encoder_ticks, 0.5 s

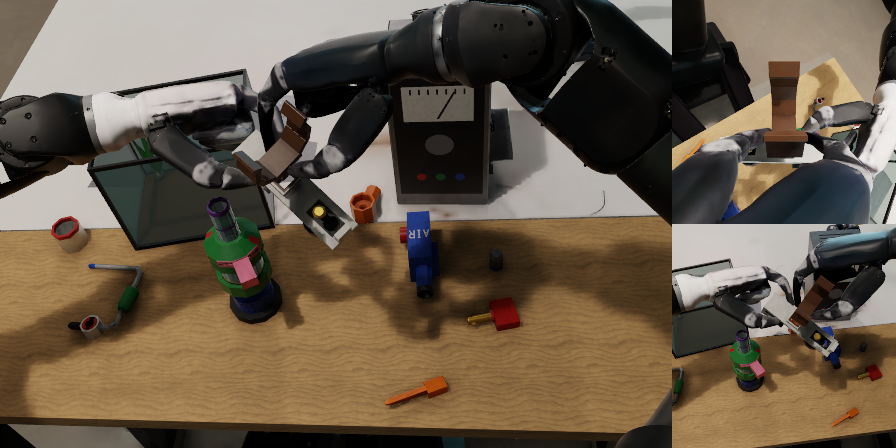R joints -73 -40 43 0 19 -4 45, 395 -6 309, -43 58 -69, 48 79 37, 20, tips -19 77 180, -21 125 189, -26 87 129, -44 91 126, -64 96 121. L joints -70 49 -68 -1 -41 -4 -10, 427 26 269, -48 -79 -39, 77 -59 25, 31, tips 10 94 158, 9 156 163, 19 114 109, 37 109 105, 54 114 103. Camera 12 -189 710, 60 23 -76, 19 -97 -14
1215,1596,2536,2053,2258,2006,2565,20,-19,77,180,-21,125,189,-26,87,129,-44,91,126,-64,96,121,1254,2610,1275,2031,1579,2007,1935,31,10,94,158,9,156,163,19,114,109,37,109,105,54,114,103

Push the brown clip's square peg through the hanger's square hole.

1227,1598,2536,2047,2248,2004,2546,0,-19,77,180,-21,125,189,-26,87,129,-44,91,126,-64,96,121,1254,2610,1275,2031,1579,2007,1935,0,10,94,158,9,155,163,19,114,109,36,109,105,54,114,103
